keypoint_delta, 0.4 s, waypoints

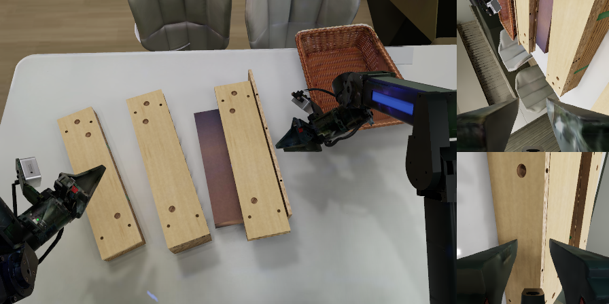R 128 705 311, -77 62 -17, -60 -79 -13, 35. L -237 577 201, 48 39 79, -48 87 -14, 33. Camera 800, 0 92 39, 100 0 0

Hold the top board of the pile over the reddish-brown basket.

R492506497503504498497496498 L500501499498503500502495501
